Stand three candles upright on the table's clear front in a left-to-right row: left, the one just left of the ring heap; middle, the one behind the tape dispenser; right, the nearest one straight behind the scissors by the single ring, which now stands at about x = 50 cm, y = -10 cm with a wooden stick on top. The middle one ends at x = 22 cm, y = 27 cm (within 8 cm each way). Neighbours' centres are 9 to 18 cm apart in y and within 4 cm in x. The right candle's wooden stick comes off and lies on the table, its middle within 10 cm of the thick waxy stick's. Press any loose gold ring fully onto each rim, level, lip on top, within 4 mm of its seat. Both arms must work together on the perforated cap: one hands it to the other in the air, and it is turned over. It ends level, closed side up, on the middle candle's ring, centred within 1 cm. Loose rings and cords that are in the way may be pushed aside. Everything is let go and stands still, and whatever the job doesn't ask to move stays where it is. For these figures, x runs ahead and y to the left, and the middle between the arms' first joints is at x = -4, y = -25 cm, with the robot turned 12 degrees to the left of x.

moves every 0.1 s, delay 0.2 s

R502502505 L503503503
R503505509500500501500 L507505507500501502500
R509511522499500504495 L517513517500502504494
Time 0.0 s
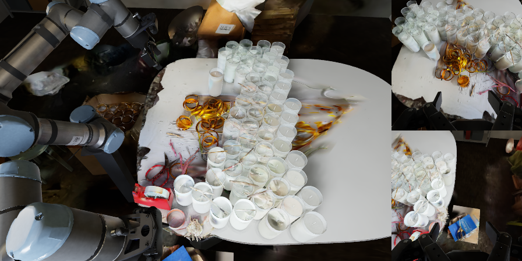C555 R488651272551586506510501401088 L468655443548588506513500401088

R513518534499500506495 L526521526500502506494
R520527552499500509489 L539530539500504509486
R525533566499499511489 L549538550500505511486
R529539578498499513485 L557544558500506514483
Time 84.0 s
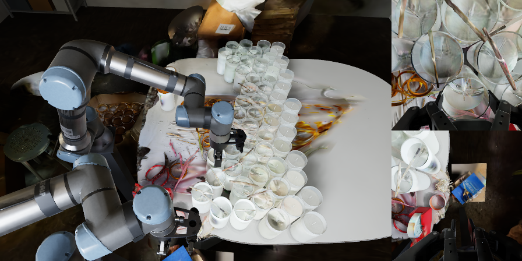C555 R482694287500600500491500400028 L525723370499600500496500400082

L484452512
L475459522
L460472539
L446483552
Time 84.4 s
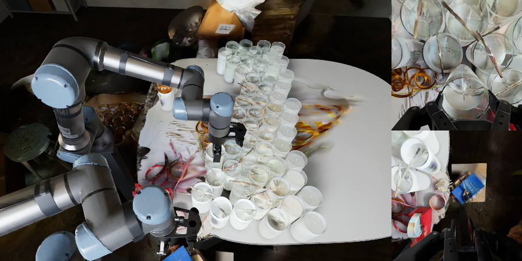C555 R482694287500600500491500400028 L523713371499600500496500400082

L436492562
L429496569
L426499572
L424500574
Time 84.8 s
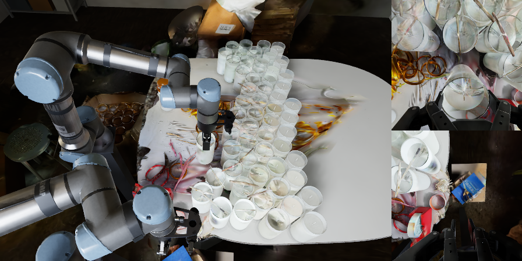C555 R482694287500600500491500400028 L512708382500600500496500400082

L423501574
L422502575
L422503575
L422504575
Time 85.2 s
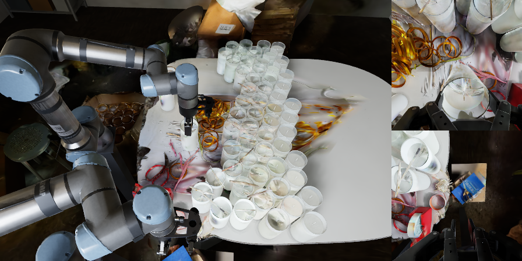C555 R482694287500600500491500400028 L494709400500600500496500400082

L424510574
L426515574
L434521568
L441526563
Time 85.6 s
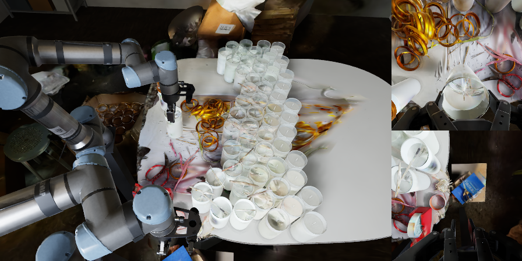C555 R482694287500600500491500400028 L475710419500600500496500400082

L455523549
L466520538
L478513524
L487507514
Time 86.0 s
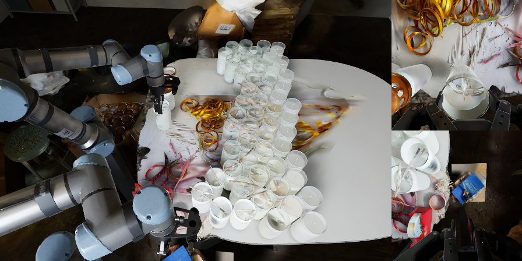C555 R482694287500600500491500400028 L461716434500600500496500400082

L494503507
L497500504
L499499502
hold
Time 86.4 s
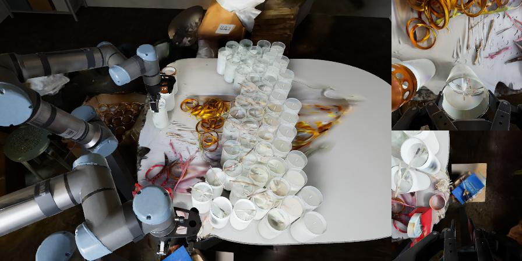C555 R482694287500600500491500400028 L457718438500600500496500400082

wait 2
L501503500
L501508500
L501514500
L500518500
L500518500
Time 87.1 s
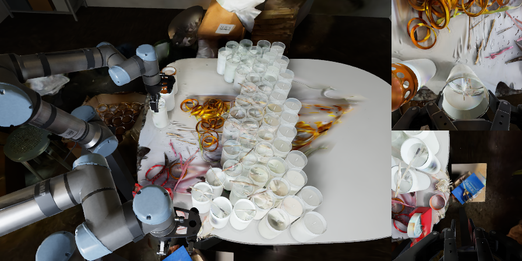C555 R482694287500600500491500400028 L456719439500600500496500400082

L500516500
L500511500
L500507500
L500505500500500500514
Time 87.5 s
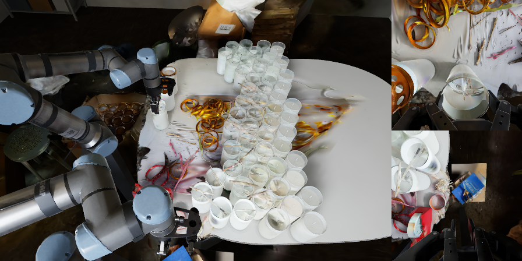C555 R482694287500600500491500400028 L457723439500600500496500400082

L500503500500500500506
L500502500500500500506
L500502500500500500506
L500501500500500500505
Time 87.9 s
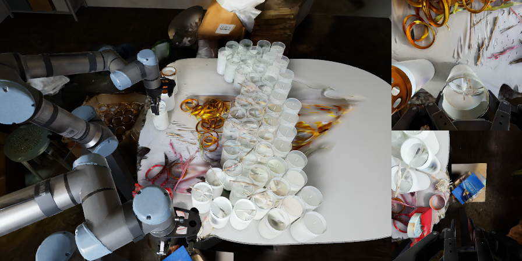C555 R482694287500600500491500400028 L457724439500600500496500400082

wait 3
L500495499
L500489499
L500477499
L501465500
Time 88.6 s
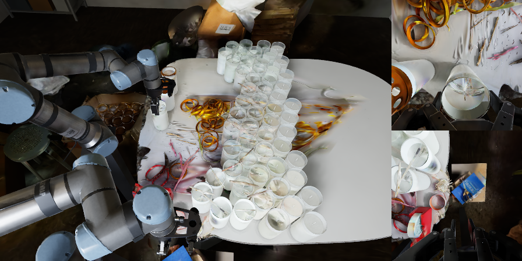C555 R482694287500600500491500400028 L457724439501600500496500400088

L506462493
L512463485
L525471468
L536478452
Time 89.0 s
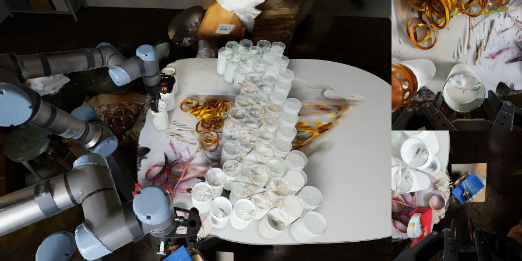C555 R482694287500600500491500400028 L457718438500600500496500400088

L543494433500498500487
L547507419500496501487
L542523409500492500468
L537536404500490500468
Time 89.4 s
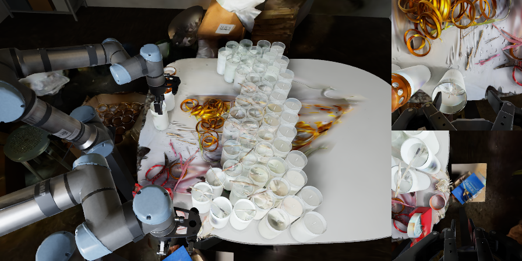C555 R482694287500600500491500400028 L464712428500600500497500400088

L531546401500488500460
L527552400500487500463
L523555404499487501460
L520556410499487501465
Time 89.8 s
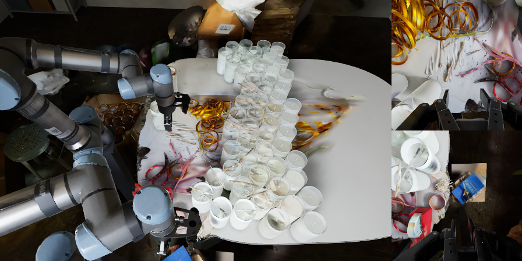C555 R482694287500600500491500400028 L474719406500600500504500400059

L515557429500490500476
L511558447500493500482
L506550466500496500493
L503543480
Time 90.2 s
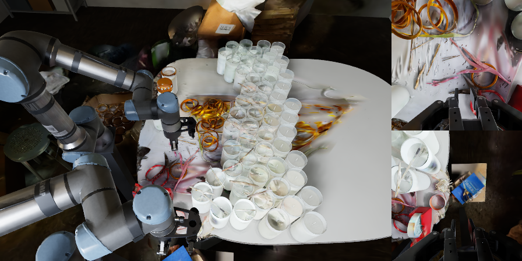C555 R482694287500600500491500400028 L479733385500600500515500401024

L501529490
L500518495
L500510497
L500505498
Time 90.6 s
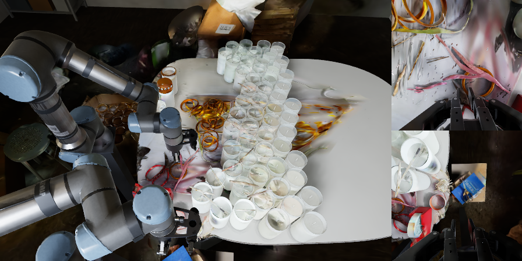C555 R482694287500600500491500400028 L481743379500600500517500401020

L500503499
L500502499
hold
hold
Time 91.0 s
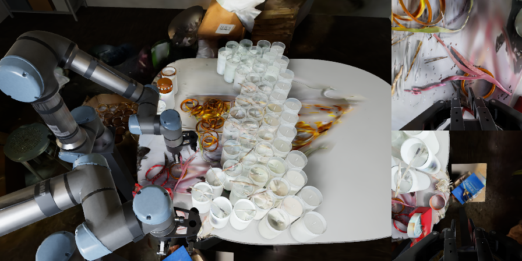C555 R482694287500600500491500400028 L481745379500600500517500401020

hold
L500504499500503500500
L501508499500507500500
L502512499500510500500
L503515499500512500500
L502517500500509500500
L502518500500506500500
L501517500500504500500
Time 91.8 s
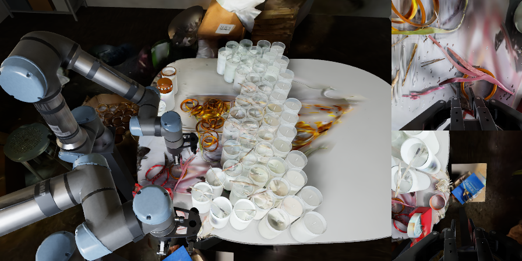C555 R482694287500600500491500400028 L481748378500600500510500401020

L501517500
L500515500
L500513500
L500509500
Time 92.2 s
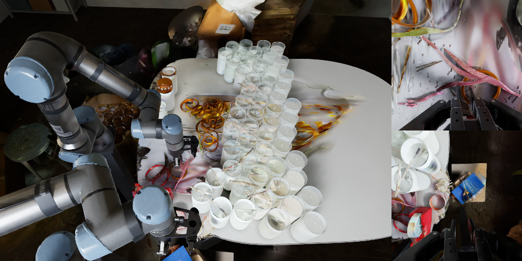C555 R482694287500600500491500400028 L482752378500600500506500400020

L500506500
L500504500500500500481
L500502500500500500481
L500501500500500500481
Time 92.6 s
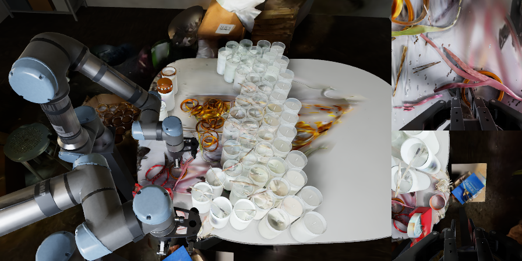C555 R482694287500600500491500400028 L482754378500600500506500400020

hold
L500500500500500500493
L500500500500500500493
L500496501503500502493
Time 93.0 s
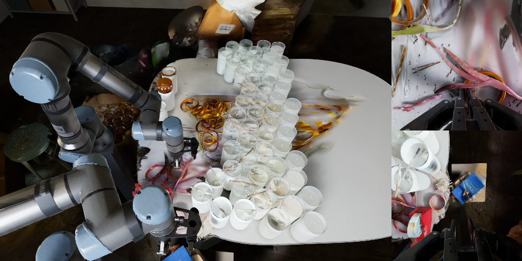C555 R482694287500600500491500400028 L482755378500600500506500400008

L500493502506500504493
L500487503510500507493
L500483504514500508493
L496480510517500510493
L491479516520500512493
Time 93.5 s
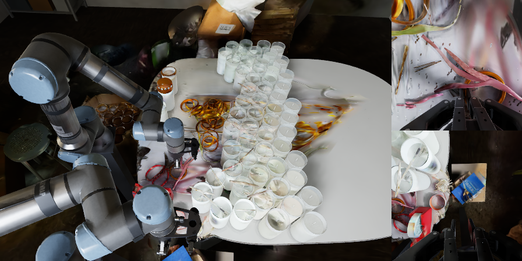C555 R482694287500600500491500400028 L481754378497600504506504400008

L487478521522500514493
L484478525523500514493
L483478527524500515493
L482478529525500516493
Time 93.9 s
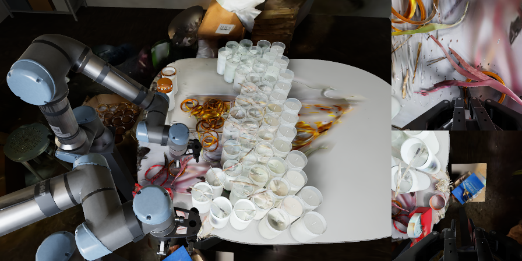C555 R482694287500600500491500400028 L479749382487597519505520402008

L481478530526500516493
L481479531527500517493
L481481533521500513493
L482483535515501509493
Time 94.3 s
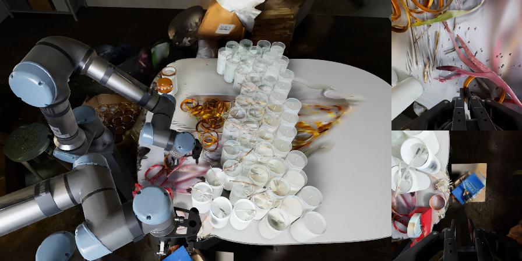C555 R482694287500600500491500400028 L475744388475589538501540408008

L482482539509501505493
L481481544504501502493
L482468544498503497493
L485456543492505492493
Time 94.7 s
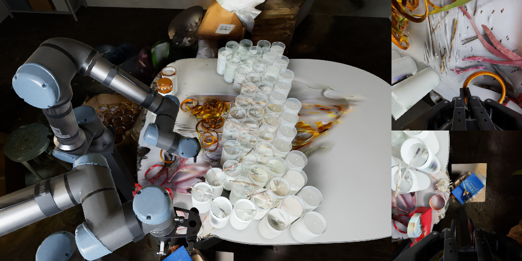C555 R482694287500600500491500400028 L470740397467580551496553415008

L489436540486508487493
L491420538482510482493
L492410537480512480493
L493404537478513478493
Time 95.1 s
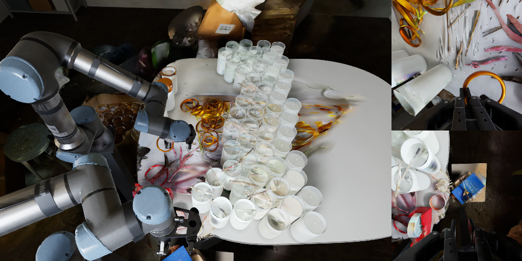C555 R482694287500600500491500400028 L466730407473584547496548412008

L491416544481512480493
L489430550483511482493
L485456561489508487493
L482478570493505491493
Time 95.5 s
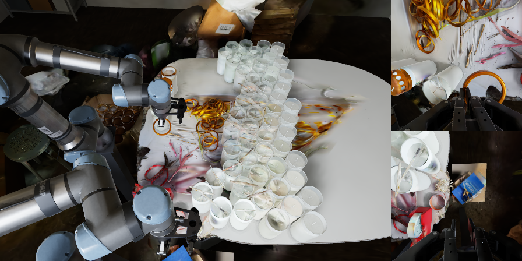C555 R482694287500600500491500400028 L465709416492594533494533406008

L481495572497503495493
L480506571498501497493
L483509559
L486510546
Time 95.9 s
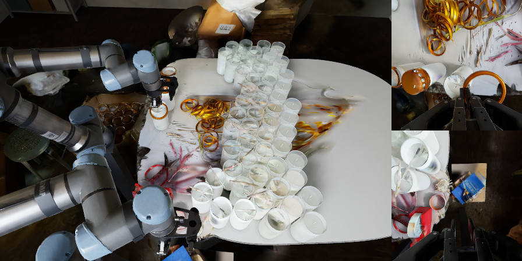C555 R482694287500600500491500400028 L461702432501597526491526404008

L491507530
L495504518
L497502510
L499500505
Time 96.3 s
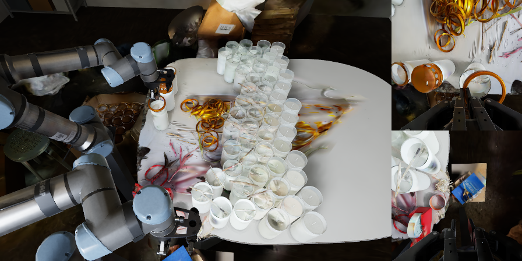C555 R482694287500600500491500400028 L458704444502597525491525404008

L499500503
hold
hold
hold
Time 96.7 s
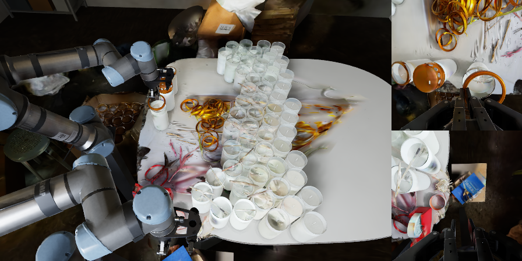C555 R482694287500600500491500400028 L457704446502597525492525404008

hold
L500503500501500500493
L500506500502500500493
L500511500
L500515500503500500493
L500517500503500500493
L500517500
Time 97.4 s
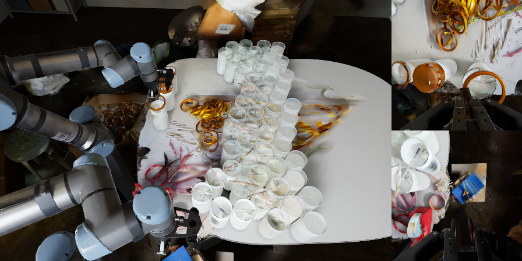C555 R482694287500600500491500400028 L457706446503596526492526404008

L500515499
L500513499
L500510502
L500507504
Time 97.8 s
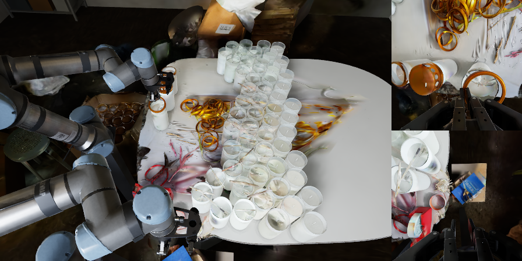C555 R482694287500600500491500400028 L457709446503596528492528404008

L501505506
L501503508499500500493
L501502509
L501502509
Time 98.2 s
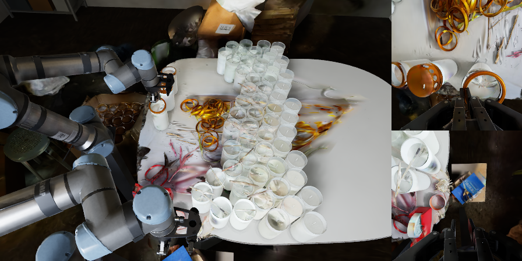C555 R482694287500600500491500400028 L457711447503596529492529405008

L501504507495500501493
L501506506492500501493
L501508505488500501493
L501510504485500502493
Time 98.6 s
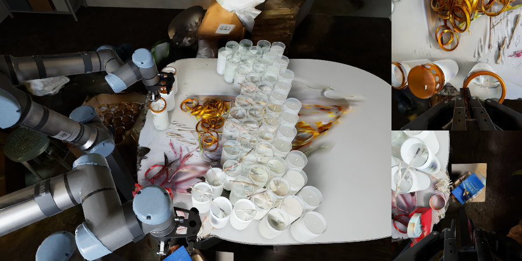C555 R482694287500600500491500400028 L457712448503596527492527404008

L501511502484500502493
L500512501484500502493
L500510499485500501493
L500509497487500501493
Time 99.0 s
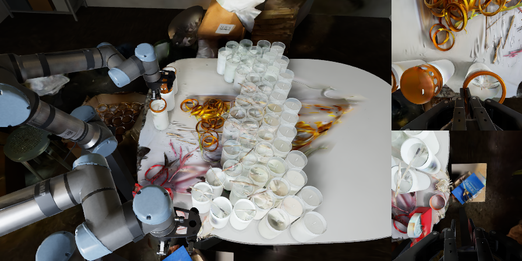C555 R482694287500600500491500400028 L457715449501599516491516402008

L500506497491500501493
L501503498494500500493
L501501498497500500514
L501500499499500500513
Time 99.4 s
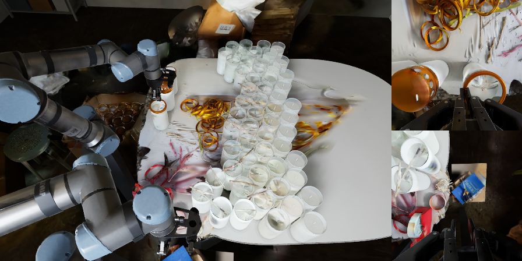C555 R482694287500600500491500400028 L457717449500600505491505401008

L501500499500500500513
L500500500500500500513
L500500500500500500505
hold
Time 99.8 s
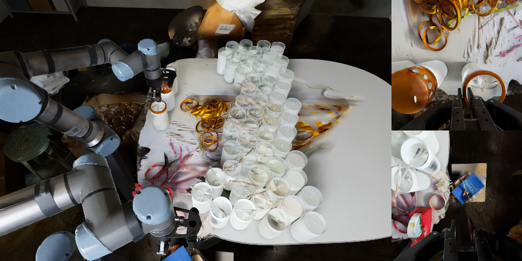C555 R482694287500600500491500400028 L457717448500600503491503400019

hold
L500494500
L500488500
L501477500
L502466500
L505455500500500500507
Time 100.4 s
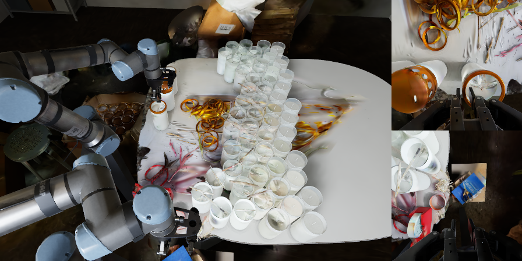C555 R482694287500600500491500400028 L457716448500600503491503400021

L508447499500500500507
L512440499500500500517
L515435498500500500517
L514443498500500500515
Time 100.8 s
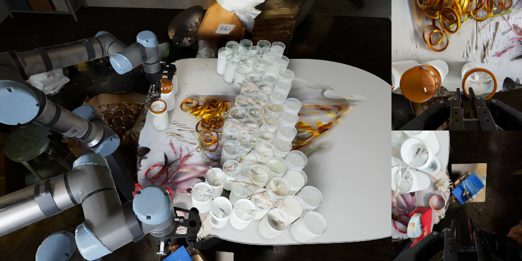C555 R482694287500600500491500400028 L458707448500600503491503400023

L512453499500500500513
L509469499500500500505
L506481499
L503490500
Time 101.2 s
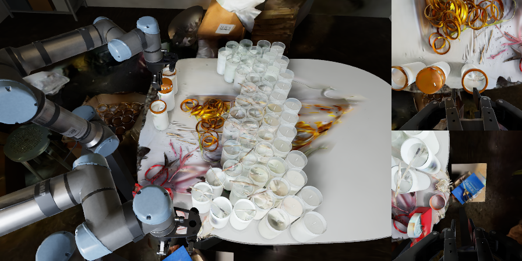C555 R482694287500600500491500400028 L461693448500600503491503400039

L502495500
L501497500
L501498500
hold
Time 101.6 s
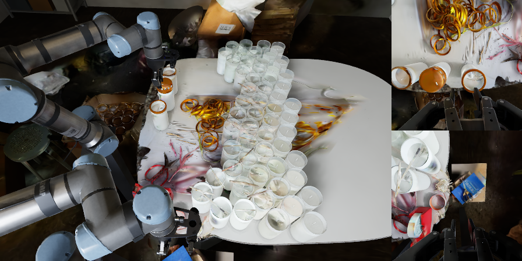C555 R482694287500600500491500400028 L462690448500600503491503400041

hold
hold
hold
hold
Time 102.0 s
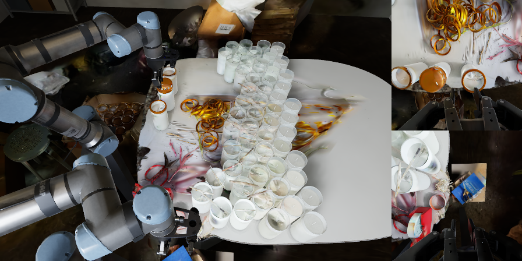C555 R482694287500600500491500400028 L462690448500600503491503400041

hold
hold
hold
hold
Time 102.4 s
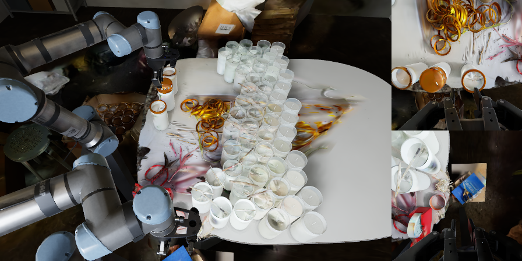C555 R482694287500600500491500400028 L463690448500600503491503400041

hold
hold
hold
hold
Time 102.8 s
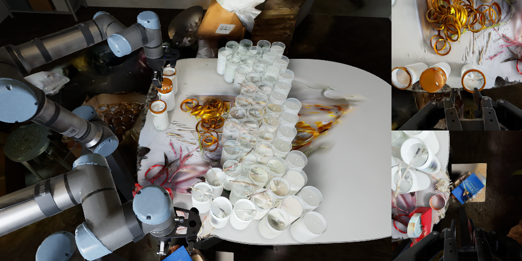C555 R482694287500600500491500400028 L463690448500600503491503400041

done
